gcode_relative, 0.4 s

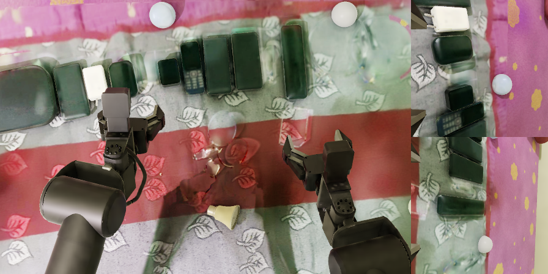R 357 -211 111, 83 9 -55, 10 -99 0, 93. L 416 156 105, 69 -3 -72, -2 -100 3, 90. Camera 185 10 1130, 16 0 -99, -1 -100 0

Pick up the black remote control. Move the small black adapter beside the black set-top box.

T1 G91 G1 X43.5 Y2.7 Z-19.4 A-0.2 B-1.0 C-1.9 S85.8
T2 G91 G1 X33.4 Y-28.6 Z-10.9 A0.7 B3.7 C3.6 S80.6
